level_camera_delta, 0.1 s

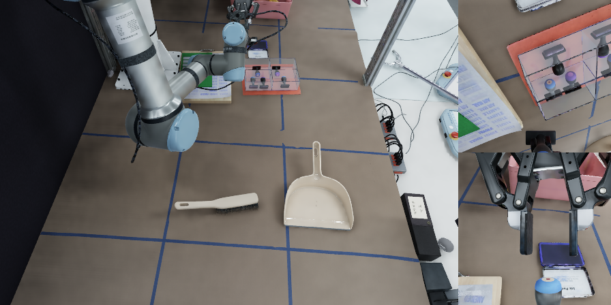R 67 844 1148, 15 66 73, 99 -14 -7, 14. L 67 802 1203, 2 67 -75, 94 -27 -22, 37. Camera 1000, 1 82 57, 100 -1 0

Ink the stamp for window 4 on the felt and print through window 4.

R500500500500500500487 L499517476501500500501
